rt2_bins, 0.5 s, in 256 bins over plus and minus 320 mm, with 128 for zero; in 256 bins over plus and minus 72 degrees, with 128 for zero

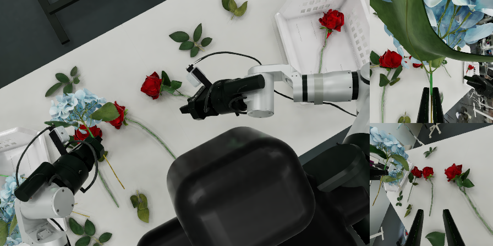R 327 -84 193, 34 67 -66, 39 -74 -55, 35. L 347 198 230, 45 -55 -71, 0 -79 61, 4. Camera 143 25 1175, 14 -8 -99, -46 -89 0

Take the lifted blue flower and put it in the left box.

0 140 109 99 87 120 153 139 127 187 121 167 136 138 255
